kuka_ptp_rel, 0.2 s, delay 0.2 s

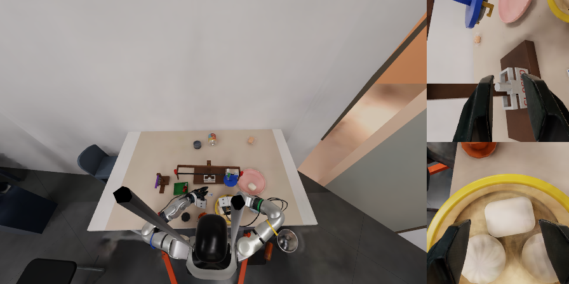R joints -107 -70 110 -22 61 15 41, 223 -55 76, -10 51 -85, 98 20 0, 62. L joints -31 68 -27 -37 3 10 -26, 298 47 156, 60 -71 -37, -46 7 -88, 25. Camera -71 -6 1077, 63 2 -78, 3 -100 0

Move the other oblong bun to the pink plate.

R: PTP_REL {A1 2.72, A2 0.98, A3 0.20, A4 1.89, A5 0.15, A6 -3.13, A7 -1.15}
R: GRIP(62.5)
L: GRIP(25.6)
